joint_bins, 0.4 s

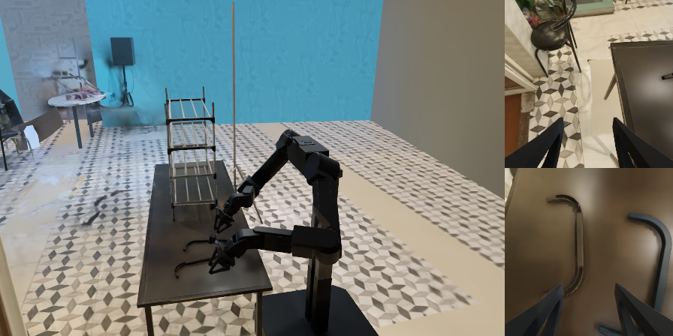R joints -33 22 68 -108 -40 -64 55, 537 -55 141, 60 19 -78, 13 -98 -14, 52. L joints 27 -56 -37 99 59 23 -42, 615 362 211, 74 -6 -67, -9 -100 -1, 50. Torso joints 40. Base. Camera 740 1611 1074, -21 -92 -34, -97 22 0

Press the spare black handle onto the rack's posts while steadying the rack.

128 128 128 128 128 128 128 138 128 128 128 128 128 128 128 128 128 133 143 132
